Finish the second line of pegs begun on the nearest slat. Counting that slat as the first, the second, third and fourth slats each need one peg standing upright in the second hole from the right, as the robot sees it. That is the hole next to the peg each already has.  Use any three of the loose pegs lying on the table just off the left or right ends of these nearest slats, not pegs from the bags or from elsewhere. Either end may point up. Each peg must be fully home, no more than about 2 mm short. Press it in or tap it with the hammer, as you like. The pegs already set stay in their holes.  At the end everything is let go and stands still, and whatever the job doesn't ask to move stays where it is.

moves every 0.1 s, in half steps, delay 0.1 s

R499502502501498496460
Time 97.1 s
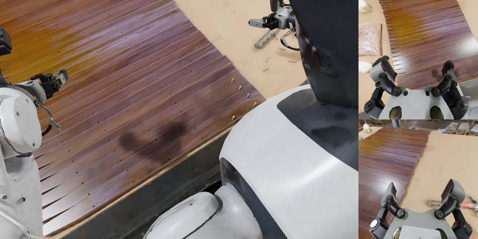C563 R563659432426527562564498577121e626685329 L422623335474560576595500532120e445632224

R499504502500498493460
R495508507500494483460
R492512511500492473460
R486510520500488463460
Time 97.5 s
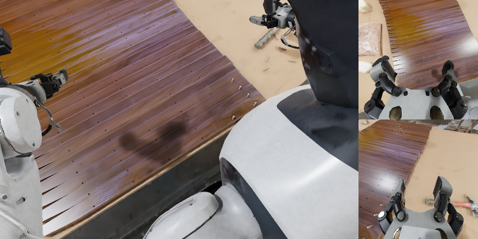C563 R563661432428534560561492578069e628683334 L422623335474560576595500532120e445632224

R484512523500484456460
R480512528500480448471
R478516531498478442485e552410626
R477518535498476442500e546392629
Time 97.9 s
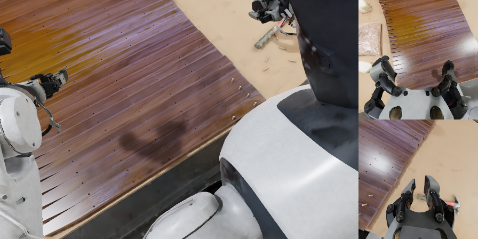C563 R560665437437559551546475586020e633675353 L422623335474560576595500532120e445632224

R486526539497474439500
R486530537496474440500
R483526534495476445500e485386593
R495534524494476447500e494378577
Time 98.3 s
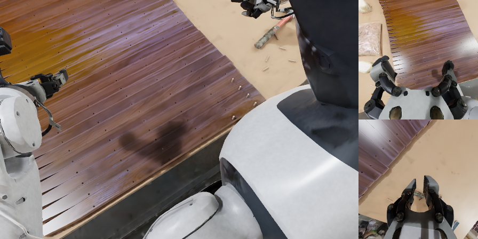C563 R555671443459583537515466593018e635655375 L422623335474560576595500532120e445632224

R512540521494476447500
R524540505495474449500
R530536492493472451500
R541536480492470450500
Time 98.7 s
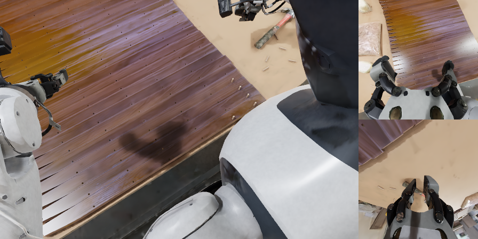C563 R557681443485595526484472595018e632634386 L422623335474560576595500532120e445632224

R547534472490468449500
R555534461491462451500
R559532456491456454500
R558536446494454461500
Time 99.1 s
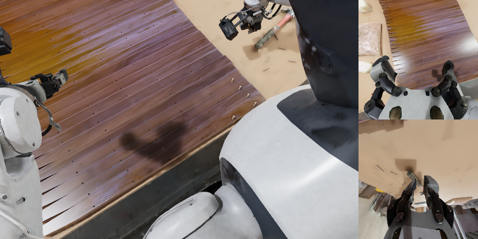C563 R567689436514597518452490587018e629619390 L422623335474560576595500532120e445632224

R557536445495454469500
R555536444498456479500
R551534446501460488500e553498481
R542534449501466496500e552490478
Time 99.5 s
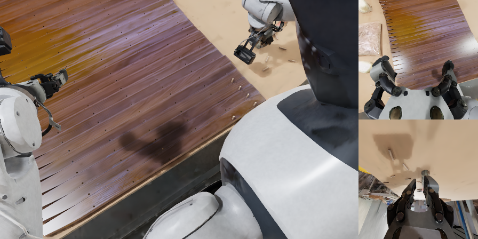C563 R578696425526594524426503567018e633615389 L422623335474560576595500532120e445632224

R536528460504472498500
R524522473504480501500
R518520478503486502500
R511514488503490502500
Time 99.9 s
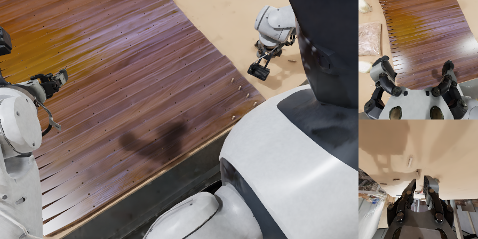C563 R584701418521593531415502553018e642615385 L422623335474560576595500532120e445632224

R507514490500494503500e505486496
R503508495e497484500
hold
hold
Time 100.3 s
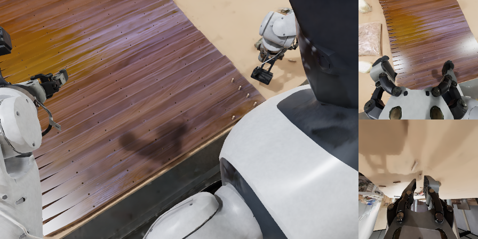C563 R585703417519593533413500550018e644613384 L422623335474560576595500532120e445632224

hold
hold
R498506499
R498512499501498498500
R500514497
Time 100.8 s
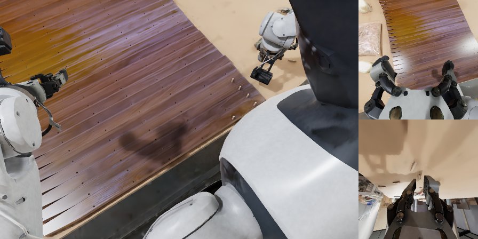C563 R584704417518592533413500549018e643613384 L422623335474560576595500532120e445632224

R501512498e485482507
R502512501e485478507
R503504507
R502506504
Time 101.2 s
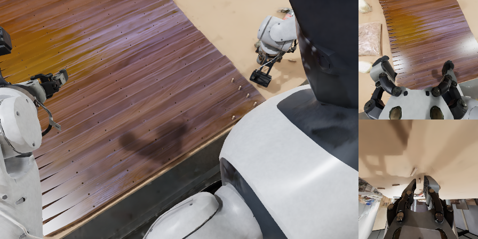C563 R584706417519592533413500548018e641611385 L422623335474560576595500532120e445632224

R502506501
R503508500e488480503
R503508500e484476506
R500500500
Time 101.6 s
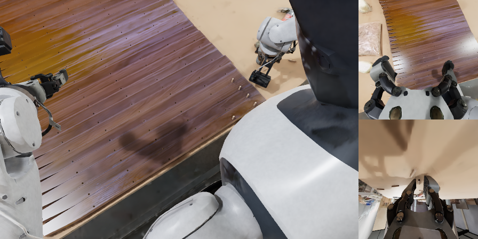C563 R584707417518592534412500548018e640609386 L422623335474560576595500532120e445632224

hold
hold
hold
hold
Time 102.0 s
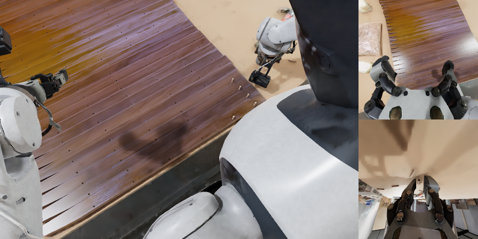C563 R584707417519592534413500548018e638608386 L422623335474560576595500532120e445632224

R505502506500500500494
R510502510500500500494
R508502506500500500491
R504502501500500500492e498492499
R501502498500500500494e497490500
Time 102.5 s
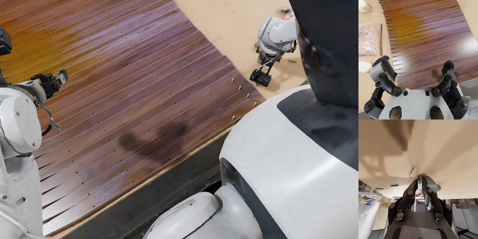C563 R585707418518592534413500548007e639608386 L422623335474560576595500532120e445632224

hold
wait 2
R501500498500500500504
R498490496497502505500
R495482494491504509500
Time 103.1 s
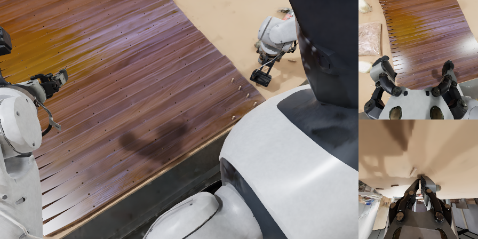C563 R585707418518592533413500549004e639607385 L422623335474560576595500532120e445632224

R479458488483508520500
R466440483478514531500e540478475
R444432472474518540500e539480474
R430432460469520544500
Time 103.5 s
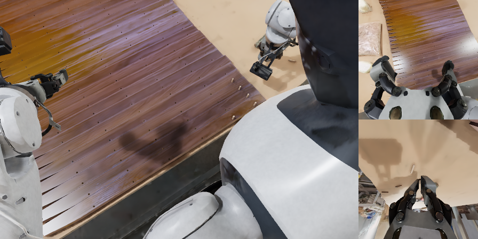C563 R580699413504598518417494556004e646605382 L422623335474560576595500532120e445632224

R420442450465522546500
R417452451465522546500
R414464448465522546500
R414472445465522546500
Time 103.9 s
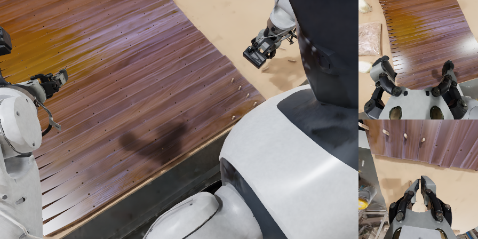C563 R563689401472596492431485571004e651606378 L422623335474560576595500532120e445632224

R416482442463522545500
R417488438463522545500
R418498436461520544500
R421506436462518542500
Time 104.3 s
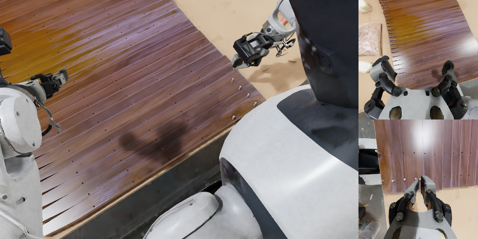C563 R544685388439575476449486585004e652610378 L422623335474560576595500532120e445632224

R434522445467516536500
R445530450471514531500e477536518
R464538464476512523500e477536515
R476540475482510519500
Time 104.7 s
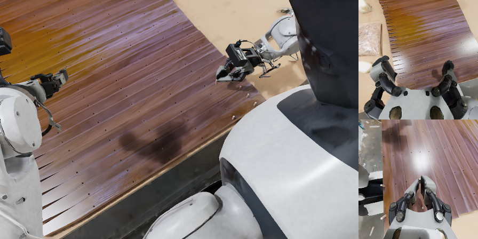C563 R530687378418550470463494593004e649616381 L422623335474560576595500532120e445632224

R488532489489506512500
R497526493492502504500
R498512499
R499506502
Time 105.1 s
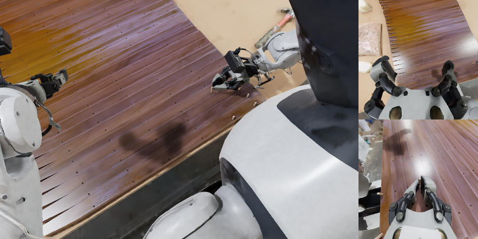C563 R528693375414541470467499594004e645619383 L422623335474560576595500532120e445632224

hold
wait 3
R500504500502502501507
R500510500
R502512497
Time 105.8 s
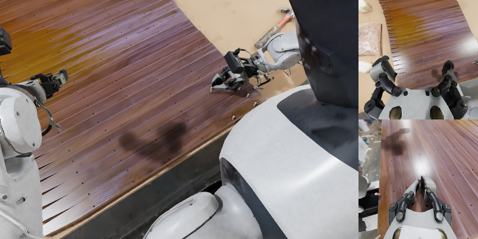C563 R527694376413540471468499595004e645620383 L422623335474560576595500532120e445632224

R501510498
R501510498
R501510498
R502510501
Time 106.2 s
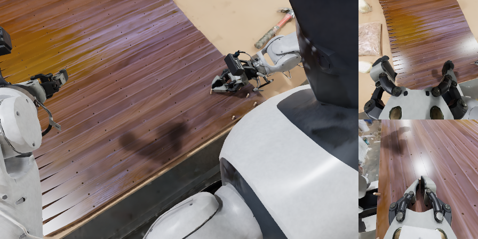C563 R527695375413540471468499595004e644620384 L422623335474560576595500532120e445632224

R502508501
R500506500
R500504500
hold
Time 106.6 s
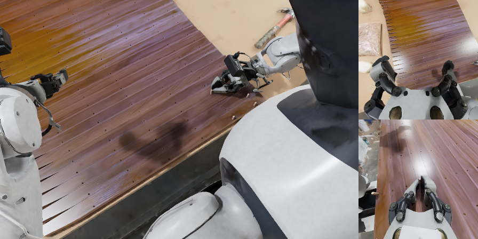C563 R527697375413540471468499595004e643621384 L422623335474560576595500532120e445632224

hold
hold
R500500500502500494514
R500498500504500488508
R500498500509500474500
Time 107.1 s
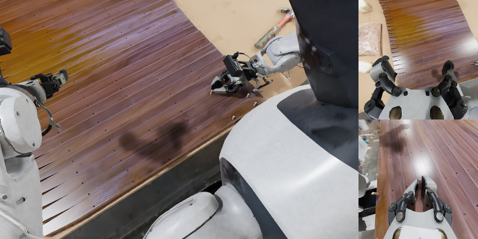C563 R527697375414543471468499595010e643620384 L422623335474560576595500532120e445632224

R500498500513500465500
R497496498514498463500
R495494497513498465500
R492494497512498467500
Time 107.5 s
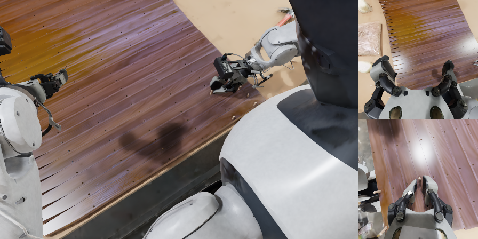C563 R528698376429566476468500595012e640615386 L422623335474560576595500532120e445632224

R492494497513496465500
R492494497510496473500e460486515
R491492496508498481500e470494511
R495498497504500491500
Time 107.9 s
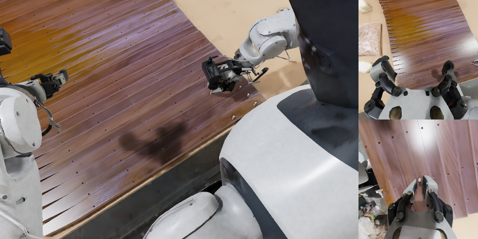C563 R528698376446582481467500595012e632611389 L422623335474560576595500532120e445632224

R497498498
R498498499500498500488
R498498499500498500488
R500502500
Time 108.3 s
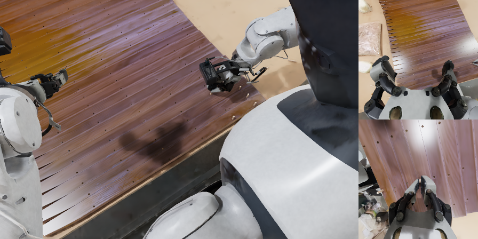C563 R527699375449584482467500594004e631610390 L422623335474560576595500532120e445632224

R500506500
R501510498
R504514498
R506514499
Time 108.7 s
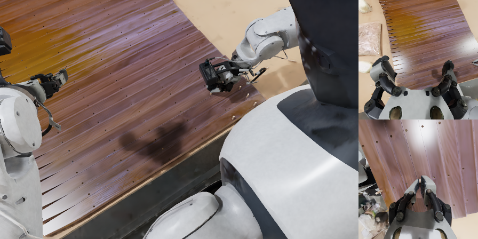C563 R527699375448584482467500594004e630611390 L422623335474560576595500532120e445632224

R506514499
R506510499
R507512500
R508514499
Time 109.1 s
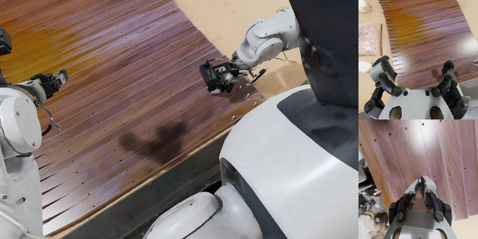C563 R527700375448583482466500594004e630611390 L422623335474560576595500532120e445632224

R500500500500500500496
hold
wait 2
R500498500500500500515
R500494500500500500515
